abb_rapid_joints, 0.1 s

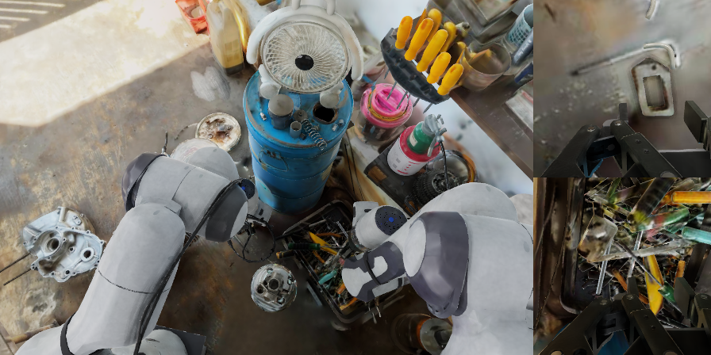R joints 0 40 -1 -144 -34 186 -24, 402 -202 225, 2 3 -100, -82 57 0, 39. L joints -13 68 3 -116 19 181 24, 444 155 70, -4 4 -100, 83 56 -1, 56. Camera 162 1 1286, 36 9 -93, 20 -98 -1
T_ROB_R: MoveAbsJ [-0.5,39.6,-1.2,-144.0,-33.6,185.6,-24.3], vmax, fine, tool0;
T_ROB_R: g_MoveTo 39.2;
T_ROB_L: MoveAbsJ [-12.8,67.5,2.6,-115.9,19.0,181.2,24.4], vmax, fine, tool0;
T_ROB_L: g_MoveTo 55.8;

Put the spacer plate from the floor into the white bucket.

T_ROB_R: MoveAbsJ [-0.9,40.2,-0.6,-143.1,-33.2,185.6,-24.3], vmax, fine, tool0;
T_ROB_R: g_MoveTo 38.9;
T_ROB_L: MoveAbsJ [-13.9,72.8,3.0,-109.6,17.3,178.7,22.5], vmax, fine, tool0;
T_ROB_L: g_MoveTo 56.3;
